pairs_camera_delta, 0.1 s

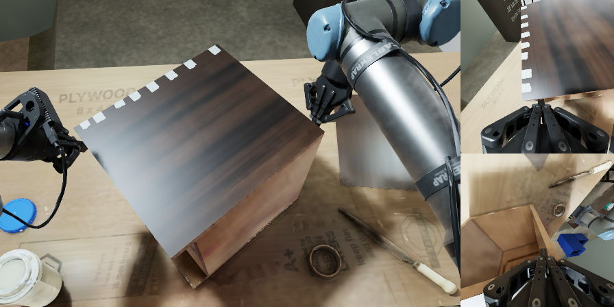R 182 -55 706, -31 82 48, 55 56 -62, 0. L -313 -14 682, 35 7 94, 54 80 -26, 1. Camera 902, 0 -51 -86

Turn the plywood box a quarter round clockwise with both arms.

R: position x=-1 y=+6 z=-5 rotation rx=-0.4 ry=+1.1 rz=+0.9 grip=-1 | L: position x=+2 y=-7 z=+2 rotation rx=+1.1 ry=+0.6 rz=+1.5 grip=-1
